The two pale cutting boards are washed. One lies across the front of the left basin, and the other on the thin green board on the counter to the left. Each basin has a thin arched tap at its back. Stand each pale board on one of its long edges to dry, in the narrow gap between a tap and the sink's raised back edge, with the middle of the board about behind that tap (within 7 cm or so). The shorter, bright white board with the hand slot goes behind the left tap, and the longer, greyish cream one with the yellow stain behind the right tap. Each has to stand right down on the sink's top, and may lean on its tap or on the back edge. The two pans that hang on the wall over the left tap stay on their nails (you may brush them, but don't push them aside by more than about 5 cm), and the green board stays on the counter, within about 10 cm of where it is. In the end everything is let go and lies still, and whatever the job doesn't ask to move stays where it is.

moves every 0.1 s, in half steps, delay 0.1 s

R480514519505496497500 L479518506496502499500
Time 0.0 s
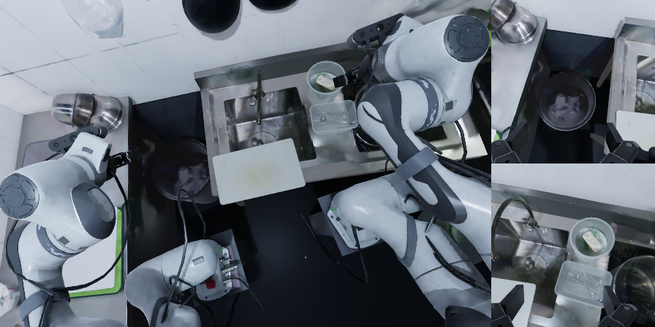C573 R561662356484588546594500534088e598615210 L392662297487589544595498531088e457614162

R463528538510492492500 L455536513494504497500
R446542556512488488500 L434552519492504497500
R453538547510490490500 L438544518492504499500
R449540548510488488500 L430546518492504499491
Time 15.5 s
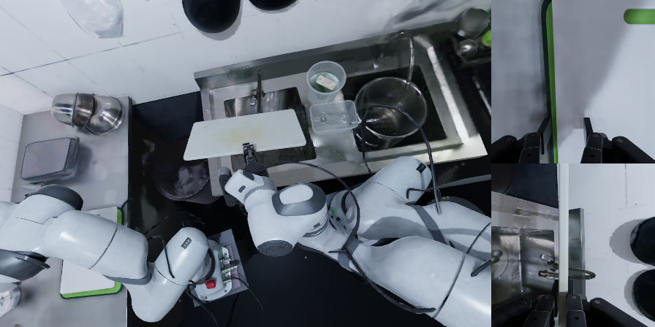C573 R483678313476554581496416554010e605609220 L274752222513599500599487511041e370626245

R485414562497494495490 L492504501
R483406574497492495490 L494504501
R485414564499494496490 L496502501
R488414569499494496490
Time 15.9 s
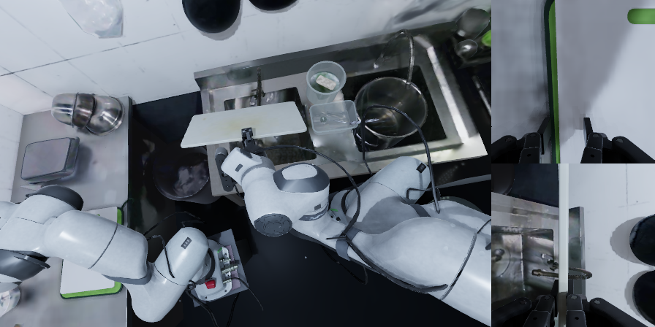C573 R483672319477559578495420559010e605606224 L274753222513599500599488512041e369627245

R489412573499494496490 L500500500
R492406582497494495490
R493418566499494496490
R504422570497494495490
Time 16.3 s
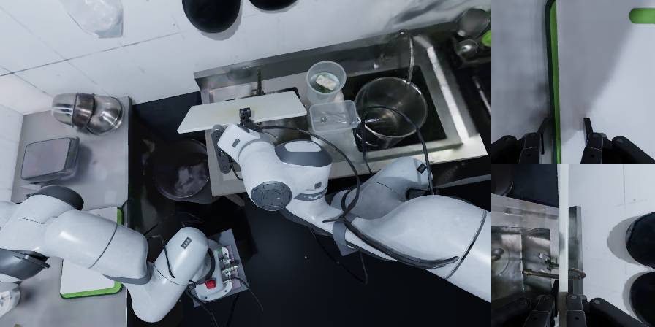C573 R483663330477563574494423564010e603601229 L273753222512599500599488511041e369627245

R514424571495494495490 L502500500
R521424575492496497490
R533424577490496496490 L502502502
R540428576489494496490
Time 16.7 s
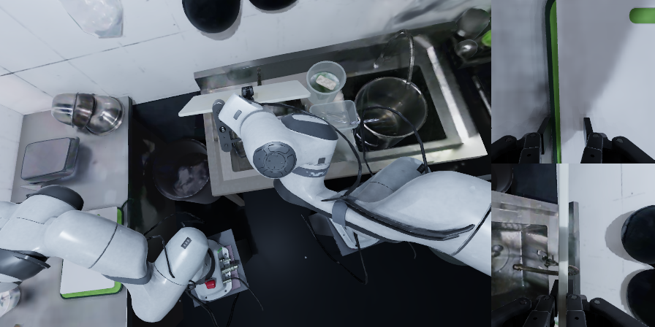C573 R486657340478568570493428569010e602599234 L273753222512599500599488511041e369627245

R545434571489492496490
R549440567489492496490
R554446564488492498490 L500500498
R558448563488492498490 L500502498
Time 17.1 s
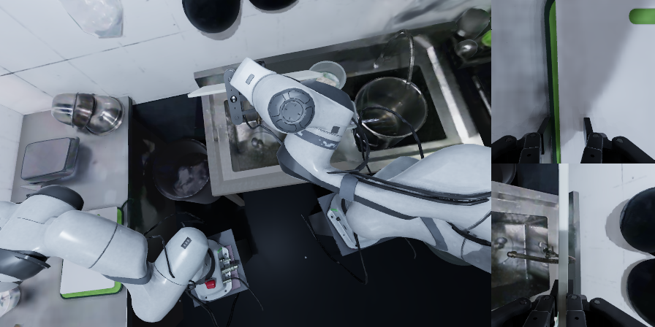C573 R495652350480574564493434575010e604597238 L273753222513599500599487511041e369627245

R542454548494492499490
R542452550494492499490
R544452550494492499490
R553450558490492498490
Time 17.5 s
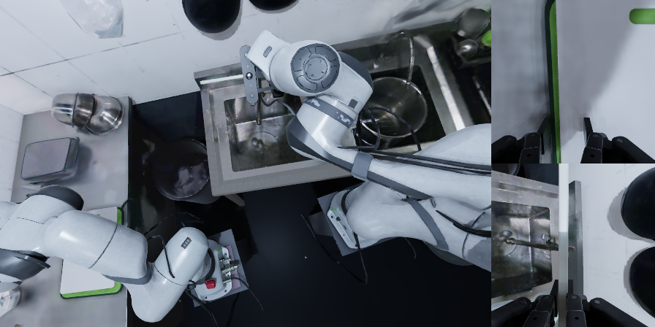C573 R504650358481579558492440579010e606597241 L273753222513599500599488512041e369627245

R540452550494492499490
R543452554494492499490 L500502500
R545452559492490499490 L500504500
R552452564490490500490
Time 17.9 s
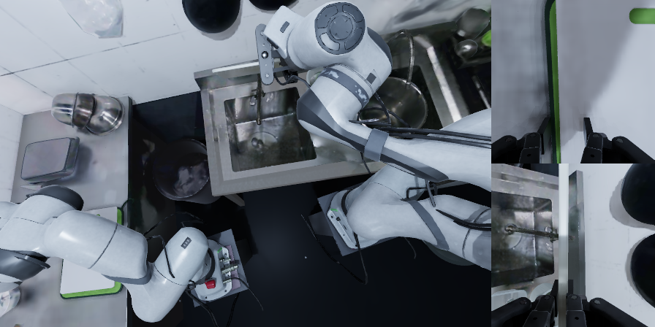C573 R513648365481583553492445583010e608597243 L273753222513599500599487512041e369627245

R539454556494492501490
R541454558494492501490
R542454560492492499490
R550452565490492498490
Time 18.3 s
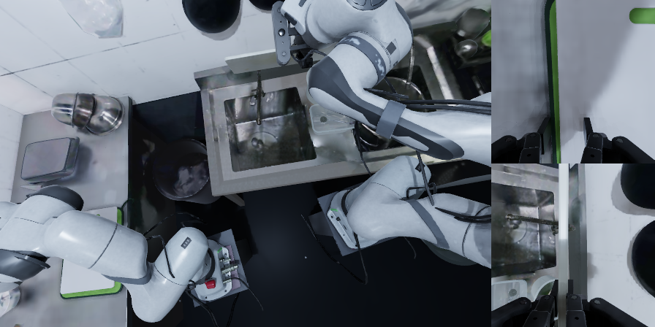C573 R522646372482586547491451587010e608596247 L273754222513599500599487512041e369628245

R538454559494492499490
R542454562494492499490 L500504500
R546456563494492501490 L500504500
R555458566494492501490 L500506500
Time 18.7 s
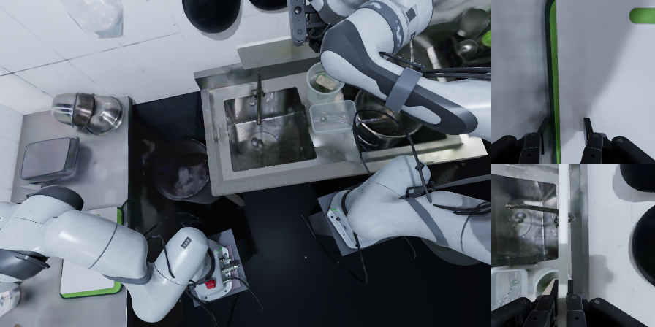C573 R531644379482590541490457590010e607594251 L273754222513599500599487512041e369628245

R543460556496494501490 L500506500
R549462557498494500490 L500506500
R551462558498494500490 L500506500
R560462561498492500490 L500506500
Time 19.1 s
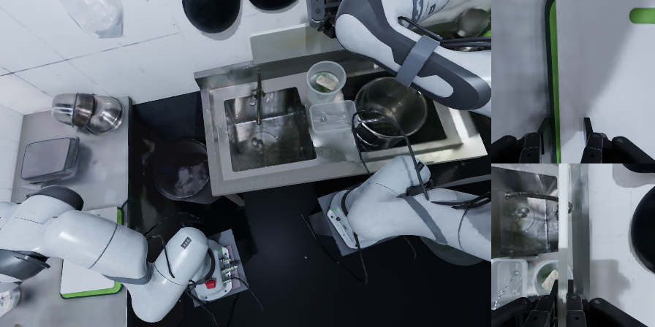C573 R540643386483592536491462592010e606593255 L273754222513599500599487512041e369628245

R548464553500492500490 L500506500
R554466552502494500490 L500508500
R556468552502494500490 L500508500
R568470554502494500490 L500508500
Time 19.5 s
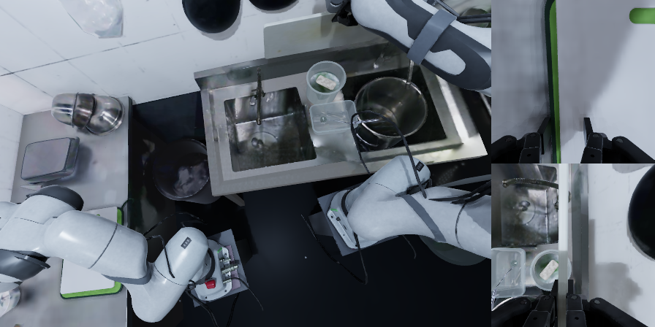C573 R550642392483593534490464593010e605592258 L273754222513599500599487512042e369628245

R553470548502492500490 L500508500
R559470549504494501490 L500508500
R560470551504494501490 L500508500
R570472555504494501490 L500510500
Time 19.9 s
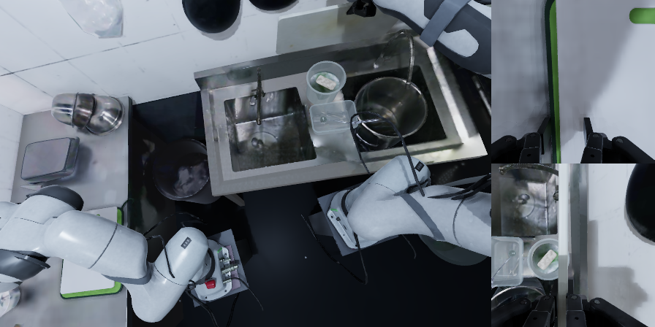C573 R561642397483593532490466593010e605592260 L273754222513599500599487512042e369628245

R555472548504494501490 L500510500
R559472549504494501490 L500510500
R560472551504492501490 L500510500
R570472555504492501490 L500510500
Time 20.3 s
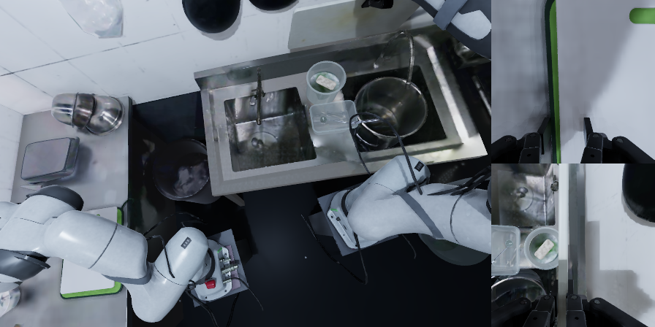C573 R571642402483593531490467594010e604591263 L273754222513599500599487512042e369628245

R557470548504494501490 L500510500
R560470551504494501490 L500512500
R562470553504494499490 L500512500
R571470557504494499490 L500512500
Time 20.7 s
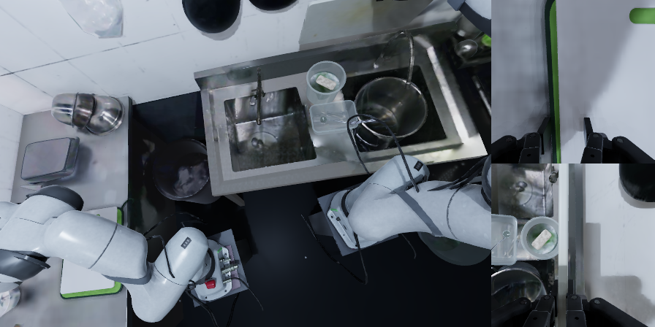C573 R582642407482594530490468594010e603591267 L273754222513599500599487512042e369628245

R558470551504494499490 L500512500
R562470551504494499490 L500512500
R566470554504494499490 L500512500
R575470558505496497490 L500514500
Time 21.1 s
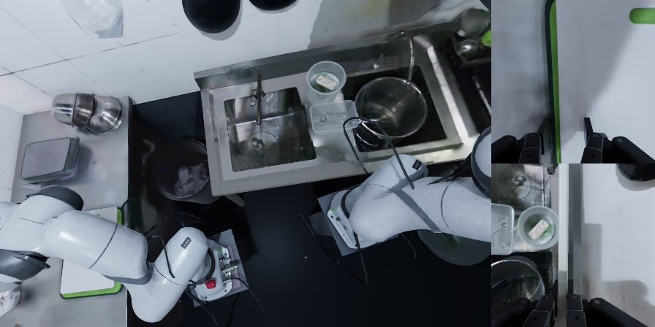C573 R592642412481594529490468594010e601590272 L273754222513599500599487512042e369628245

R562470551505496497490 L500514500
R566468552503496494490e436494566 L500514500
R568468554503496494490 L500514500
R579466560503496494490 L500514500
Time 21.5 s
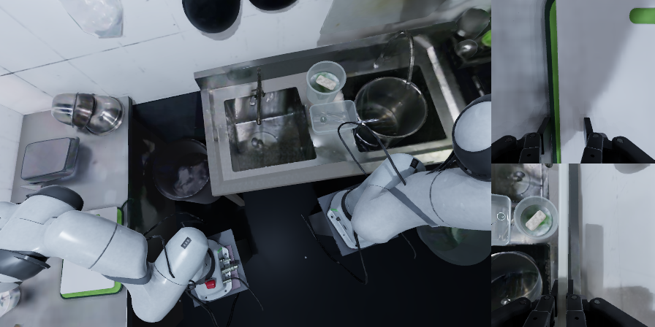C573 R602643417479594528490469595010e595590280 L273754222513599500599487512042e369628245

R568464552506496489490 L500514500
R573468557505496483490 L500516500
R578476562503496480490 L500516500
R584486563501496484490 L500516500
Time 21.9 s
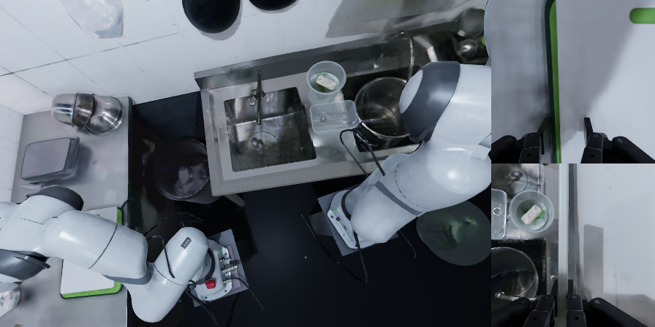C573 R611642422477593529490468594010e581591293 L273754222513599500599487512042e369628245

R584510565496498487490 L500516500
R578528566494498489490 L500518500
R559526557493496491490 L500518500
R539536554492496490490 L500518500
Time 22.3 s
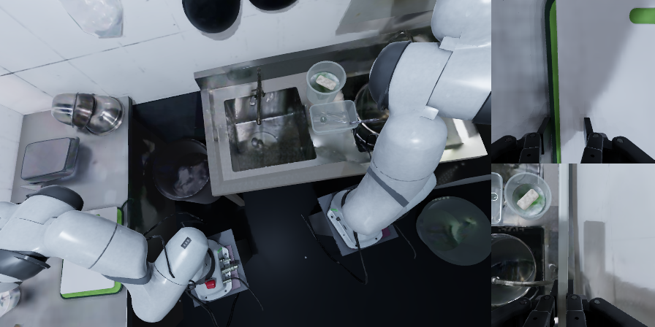C573 R622647429480595526490472595010e574598309 L273754222513599500599487512042e369628245

R524544551491496492490 L500518500
R513550551491496492490 L500518500
R510556548491496494490 L500520500
R511562544491496494490 L500520500
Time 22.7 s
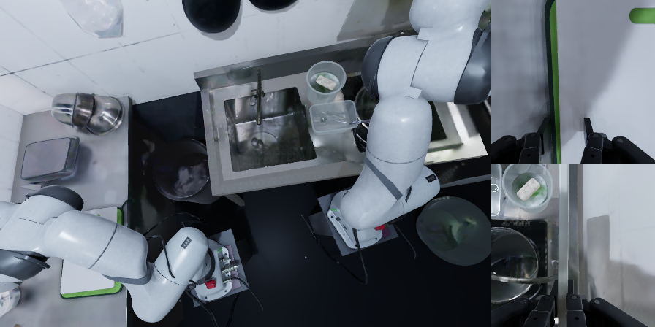C573 R624658435482597519488479597010e575606321 L273754222513599500599487511042e369628245

R514552537491498494490 L500520500
R515546531493498495490 L500520500
R514536525494500497490e523530528 L500520500
R512528522496500497490e525522521 L500520500
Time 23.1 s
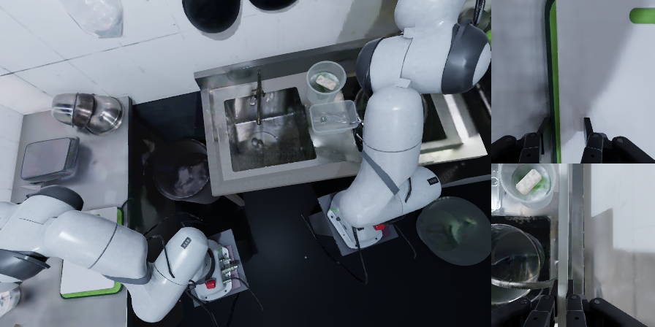C573 R623671440484598512486486598010e575613328 L273754222513599500599487511042e369628245

R513508517 L500520500
R518500513499502496490 L500520500
R520496512499502494490 L500520500
R521496510499502494490 L500520500
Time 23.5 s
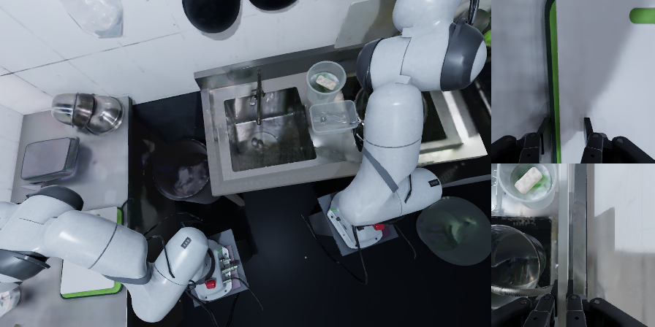C573 R622678441482598509486489598010e577616331 L273754222513599500599487511042e369628245

R519498509499502494490 L500520500
R519498507499504494490 L500520500
R519496507499504494490 L500520500
R521496506499504494490 L500520500
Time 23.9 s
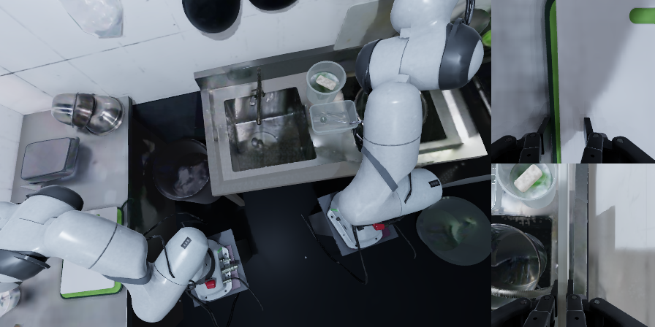C573 R622681442483598507485490598010e577618332 L273754222513599500599487511042e369628245

R521496506499504496490 L500520500
R521492506 L500520500
R522486504 L500520500
R522480504 L500520500
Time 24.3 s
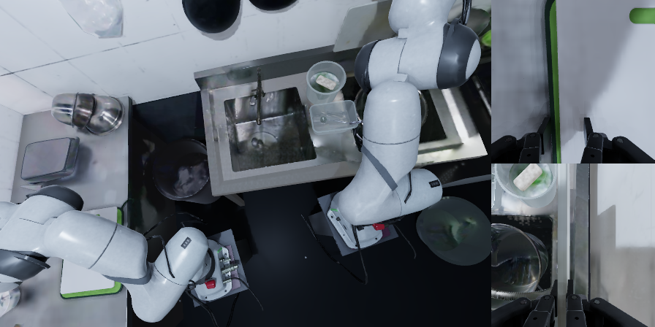C573 R622684443483598506485492599010e577619333 L273754222513599500599487511042e369628245

R520476503 L500520500
R518476503 L500520500
R518476503 L500520500
R518476503 L500520500
R518476503 L500520500
R520486501 L500520500
R522496502 L500520500
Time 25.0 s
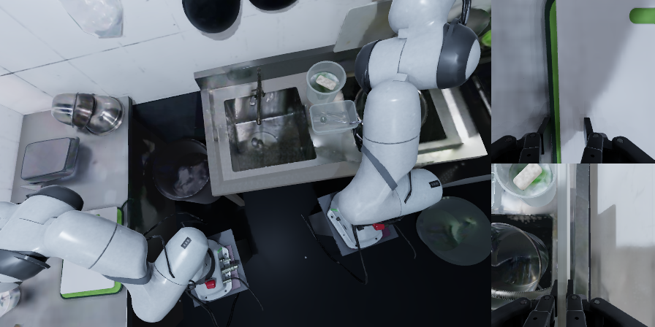C573 R623684443484598506486492599010e577619334 L273754222513599500599487511042e369628245

R522510500 L500520500
R522522500 L500520500
R520536499 L500520500
R518548499 L500520500
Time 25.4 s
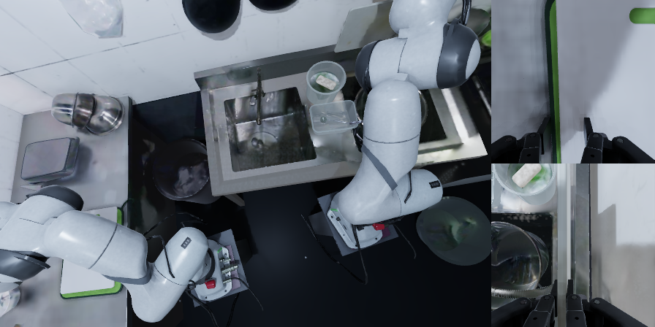C573 R624686443484599505487492599010e578620334 L273754222513599500599487511042e369628245

R514554498 L500520500
R511558498 L500520500
R508560499 L500520500
R506562499506498499490 L500520500
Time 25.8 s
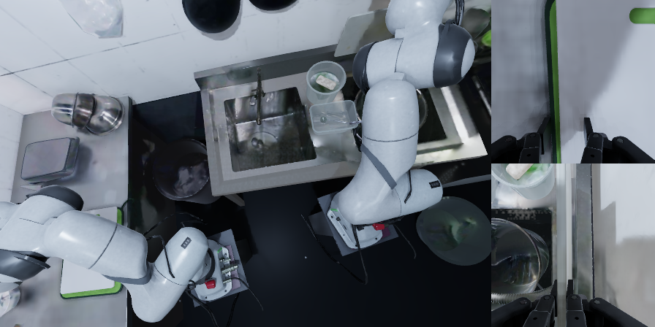C573 R626695443485599505488494599010e577622336 L273754222513599500599487511042e369628245

R504564501506498499490 L500520500
R502566500506498499490 L500520500
R502562500506498501490e496496497 L500520500
R502558500506498501490e499494496 L500520500
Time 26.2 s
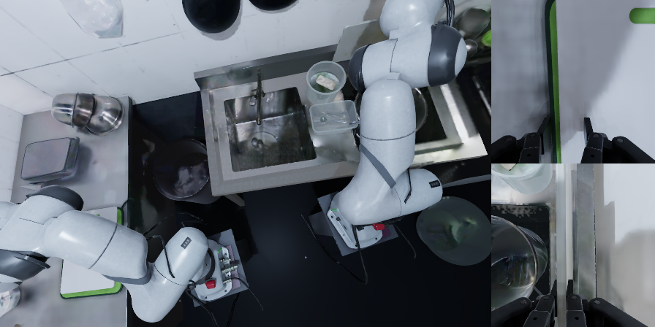C573 R626706444486599505488493599010e576625337 L273754222513599500599487511042e369628245

R506536499508496501490 L500520500
R511526498506496499490 L500520500
R513518498506496499490 L500520500
R511516498506496499490 L500520500
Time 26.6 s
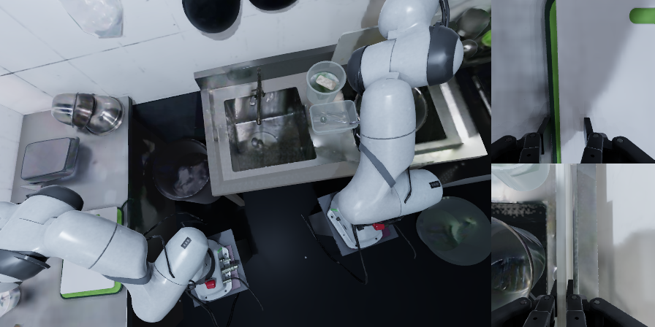C573 R625715444485599505488493599010e576626338 L273754222513599500599487511042e369628245

R511512498506496499490 L500520500
R511510496506498499490 L500520500
R511510496 L500520500
R509510495 L500520500
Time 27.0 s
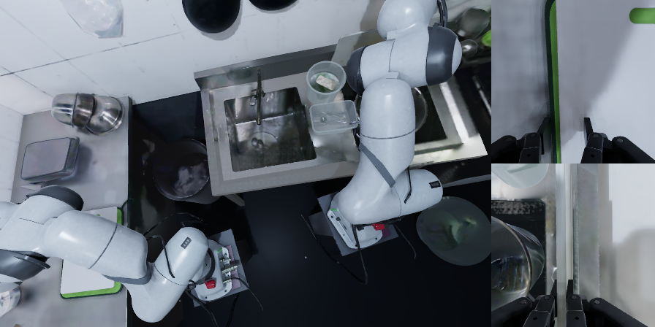C573 R625718444485599506488493599010e575627339 L273754222513599500599487511042e369628245

R509512495 L500520500
R509516495 L500520500
R509516495 L500520500
R509514495 L500520500
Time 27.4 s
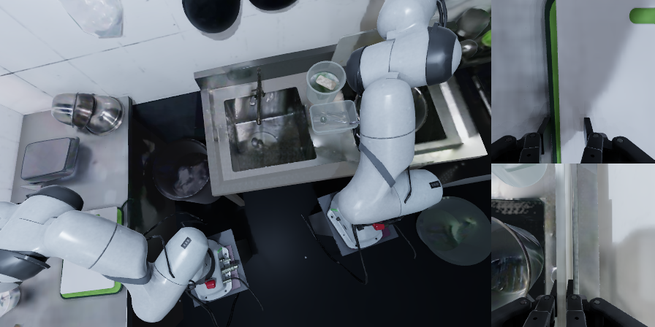C573 R625719445485599506488492599010e575627339 L273754222513599500599487511042e369628245

R509514495 L500520500
R509514495 L500520500
R509514495 L500520500
R507514493 L500520500
R505514493 L500520500
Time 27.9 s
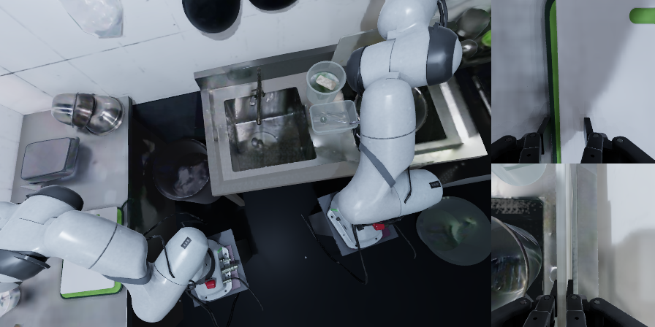C573 R625719445485599508487490599010e575627338 L273754222513599500599487511042e369628245

R503514492 L500520500
R503514494 L500520500
R503514494 L500520500
R503512494 L500520500
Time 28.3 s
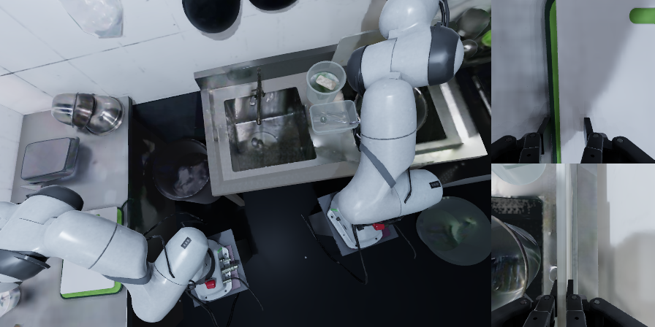C573 R626719445485598509487489599010e575626338 L273754222513599500599488511042e369627245

R503512494 L500520500
R503512494 L506510501
R503512494 L510494502
R503512494 L522490502
R503512494 L536486504
R503512494 L550484507
R503512494 L564482507
R503512494 L574482509
R503512494 L578486507
R503512494 L580484506
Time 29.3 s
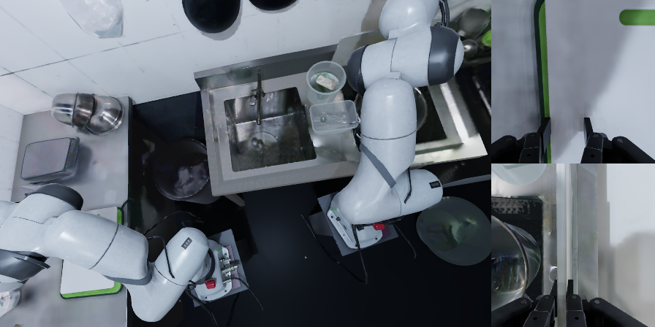C573 R626719445485598509487489599010e575626338 L277754223512599500599488512042e371625246

R503512494 L584482505
R503512494 L587482503
R503512494 L589480503
R503512494 L589480503
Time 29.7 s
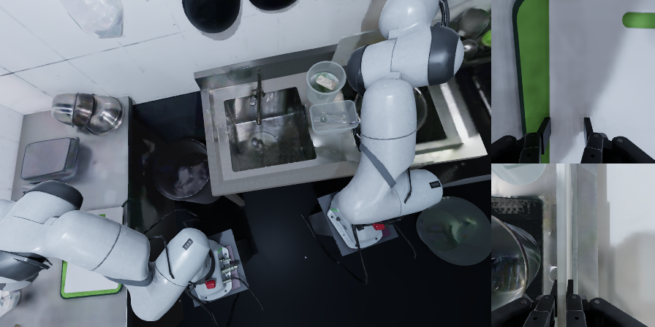C573 R626719445485598509487489599010e575626338 L283754224511599501599489512042e375620246

R503512494 L587480501
R503512494 L587480501
R503512494 L587480501
R503512494 L583480500
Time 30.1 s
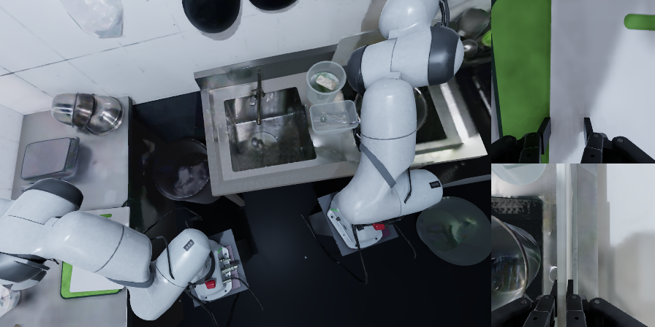C573 R626719445485598509487489599010e575626338 L290753225511599501599489512042e378616247

R503512494 L579484500
R503512494 L573486501
R503512494 L561486498
R503512494 L557484498
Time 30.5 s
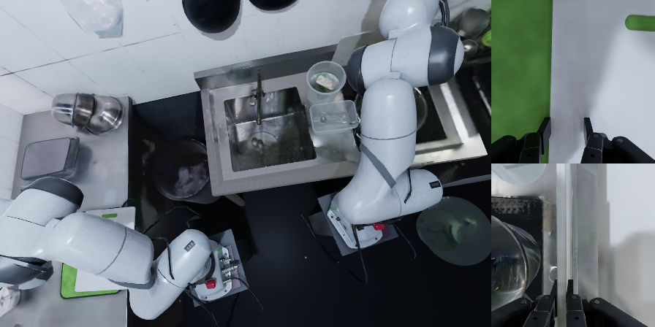C573 R626719445485598509487489599010e575626338 L296754226511599501599489512042e381613246

R503512494 L555488497
R503512494 L555486497
R503512494 L557486498
R503512494 L555486497
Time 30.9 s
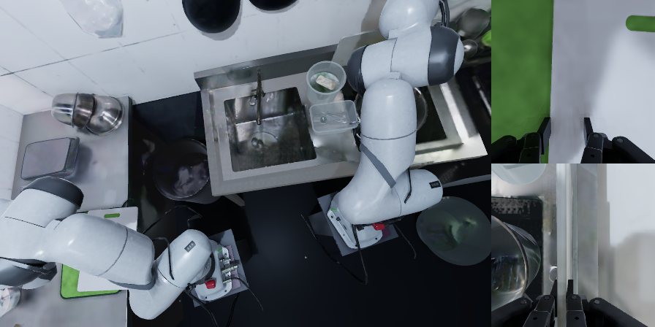C573 R626719445485598509487489599010e575626338 L298754226511599501599489512042e383612246

R503512494 L549486496
R503512494 L545486496
R503512494 L539484495
R503512494 L538484494
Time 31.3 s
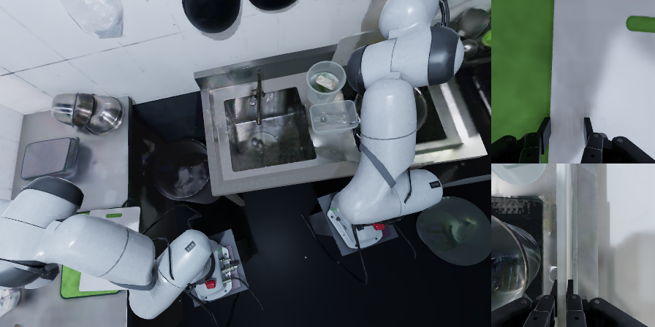C573 R626719445485598509487489599010e575626338 L300754226511599501599489512042e384611246

R503512494 L500500500500500500500
R503512494
R503512494
R503512494
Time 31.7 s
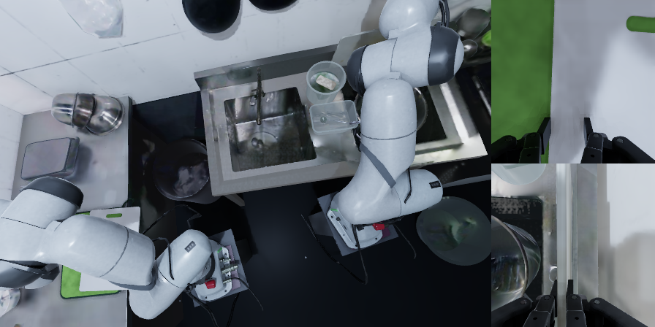C573 R626719445485598509487489599010e575626338 L300754226511599501599489512042e384611246

R503512494
R503512494
R503512494
R503512494
R503512494
R503512494
R503512494
R503512494
R501508496498500500523 L504470501
R501504496498500500523 L508440501498502500500
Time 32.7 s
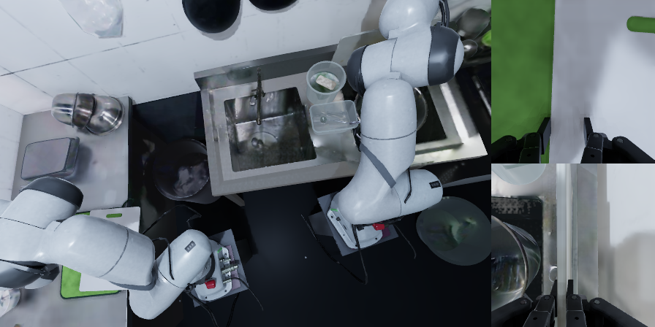C573 R626719445485598509487489599010e575626338 L300754226511599501599489512042e384610246

R500500498498500500522 L510420502496504497500
R496494497496500499513 L534422512491512492500
R494490497 L563436521484520485500
R494462497 L589458528479528482500
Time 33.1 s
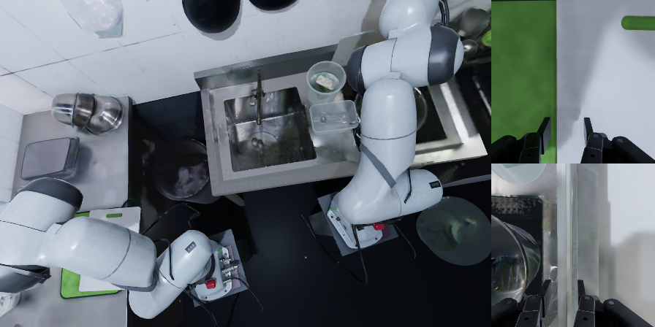C573 R626719444485598509487489599033e575626338 L299747226511599496599489506042e387607245

R493432495 L602476530473534479500
R490404488 L607484525472536477500
R486386477 L606484519472536477500
R484406475494500499500 L582482506481522482500
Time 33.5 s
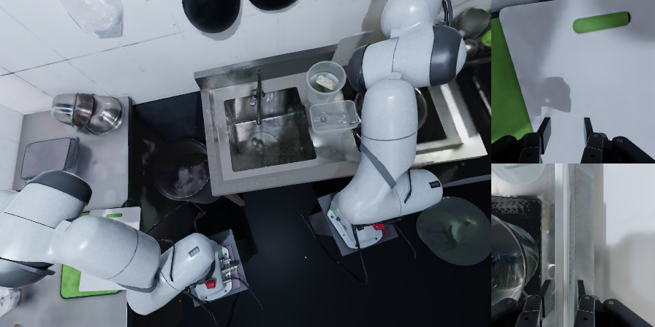C573 R626713445485598511486487598033e575624337 L309745231517597480598481489042e393605248

R476412463492502501500 L573476499482520485500
R470418450490504500500 L572472494482520485500
R467426444490504500500e486442451 L570470492482520485500
R459424432490506500500e485430436 L571470498482520485500
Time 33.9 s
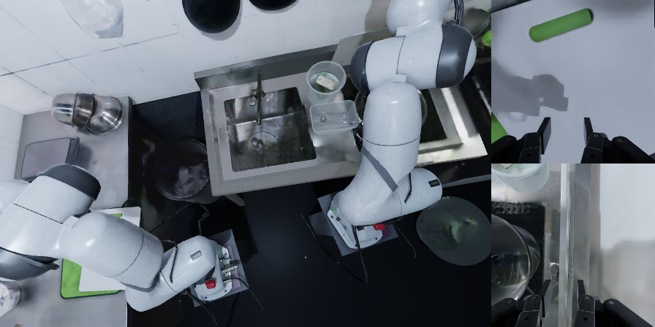C573 R625701443485598511484487598033e575618332 L317745232519593467594473477042e397604251

R453420423491506503500 L571470498480520484500
R448418416491506505500 L570470496480520484500
R456434427493506505500 L558472494484514489500
R452438425493506505500 L556472493484514489500
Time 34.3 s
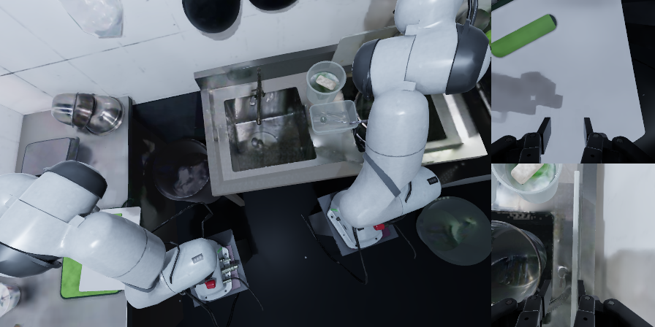C573 R620692437486598510484488598033e573610325 L323743234519588456588465468042e401603253

R447442422493506505500 L559470490484516487500
R441440419491506505500 L563468491480518486500
R451450433493506505500 L552470491486512489500
R445450432493506507505 L552470491484512489500
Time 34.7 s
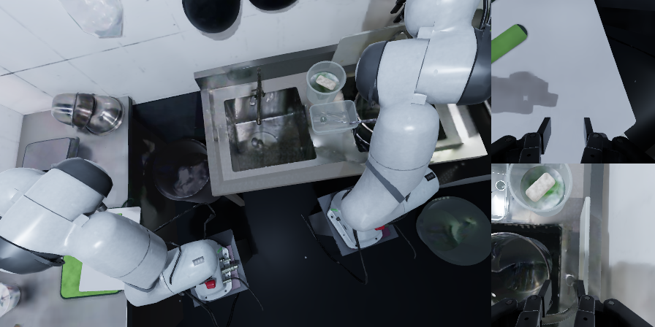C573 R613685429484598509484488598033e571602316 L328742234518583447582458462042e403602254

R444452427492506509505 L553468487484516489500
R436450422492506509500 L555466485480518488500
R447456434493506507500 L551468489483514491500
R443454431494506509500 L550468490484514489500
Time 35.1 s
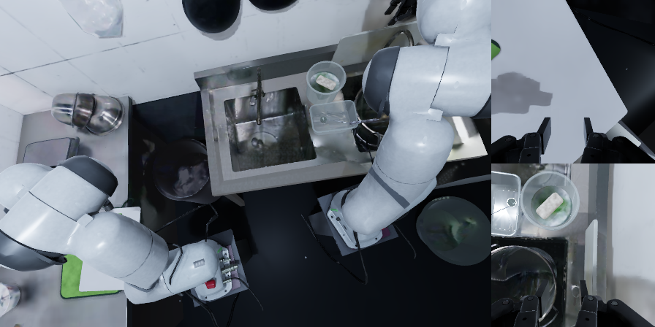C573 R605679422481598508484489598038e572597307 L333741234515578439576451457042e406601255

R441454429494506509500 L549466488484516489500
R436450424494506511500 L551464487480518488500
R448456436494506509500 L545468487484514489500
R448454436494506509506 L546468490484516489500
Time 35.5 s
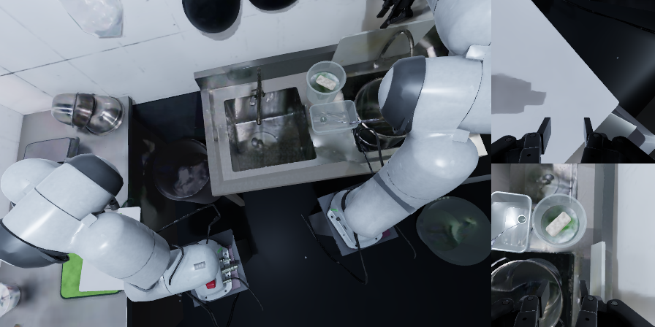C573 R595674415477597506484490598038e576592297 L337739234512572432569445454042e408601256

R447454434494506509506 L545468487482518489500
R439452429494506509505 L549466488480520488500
R450458438494508509500 L542468489484516489500
R448456436494508509500 L542468491484516489500
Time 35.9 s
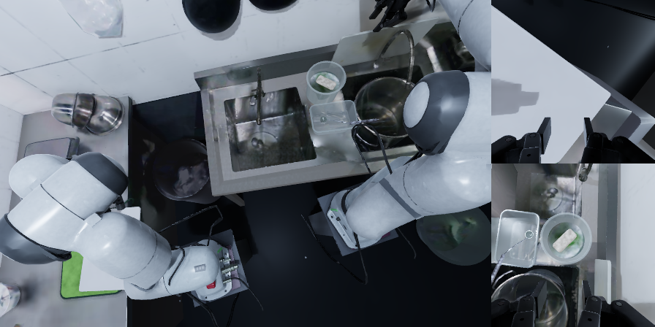C573 R586669408473596505484490598044e583589287 L340738234508566425562438452042e411601257

R449456432494508509500 L541466489484518489500
R444454427492506509500 L542464489480522486500
R456462438493506507500 L539468488484518489500
R456460436493506507505 L538468490484518487500
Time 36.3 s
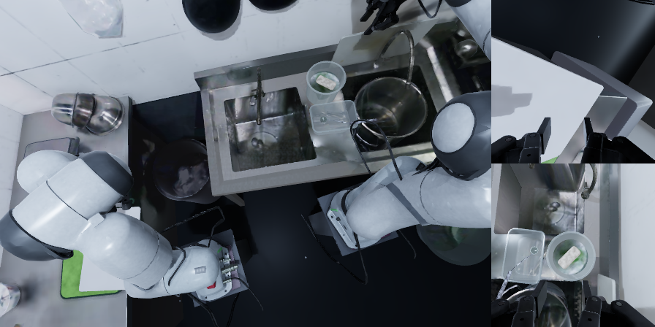C573 R578665402469595505484490598044e590589280 L343736234503560420555433451042e413601258

R457460432491506507505 L536466490482520487500
R450458426491506507505 L537464488480522486500
R464466437491508505500 L532466489484518489500
R467466435491508505500 L532468491482518489505
